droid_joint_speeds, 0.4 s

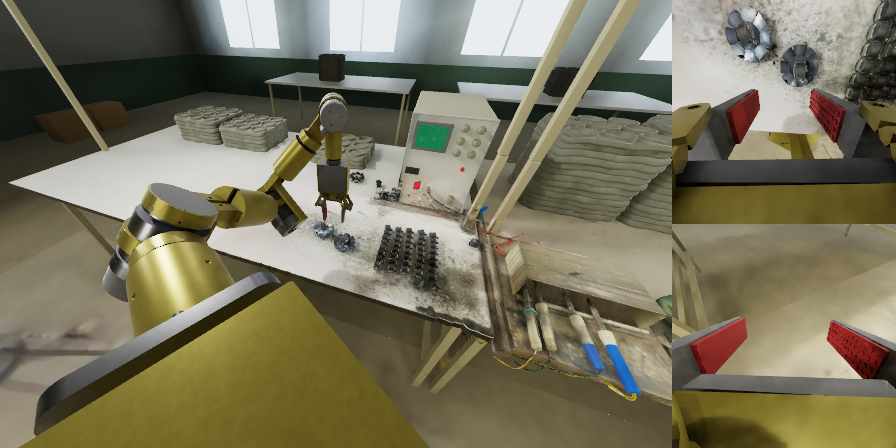R joints -94 98 -92 65 -31 -13 -154, 576 -429 -282, 76 -1 -65, -2 -100 0, 83. L joints -137 -61 108 -107 -55 137 -74, 430 522 161, 0 -1 -100, 60 -80 1, 55. Torso joints 278. Base. Head 50 40. Camera 37 45 651, 49 59 -64, 77 -64 1

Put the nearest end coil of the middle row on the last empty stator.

done
